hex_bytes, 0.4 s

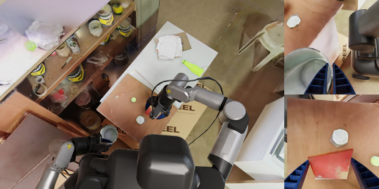R 67 1095 231, -36 89 -29, -80 -13 58, 77. L -173 1112 62, 67 73 11, 0 14 -99, 8. Camera 1185, 1 95 30, 100 -1 0

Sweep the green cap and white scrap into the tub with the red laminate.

85A89B7F5770A7791D69D68795DB8D800800800FFF
